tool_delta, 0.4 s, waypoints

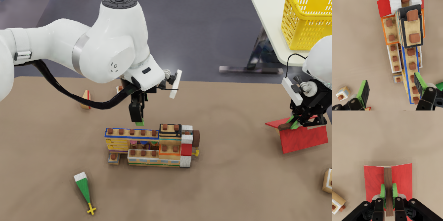R 389 676 488, -26 96 -7, -25 0 97, 15. L -69 628 496, 6 100 -1, -8 0 -100, 84. Camera 778, 0 78 62, 100 0 0

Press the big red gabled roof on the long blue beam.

R626518404498499507485 L432462516499506502499
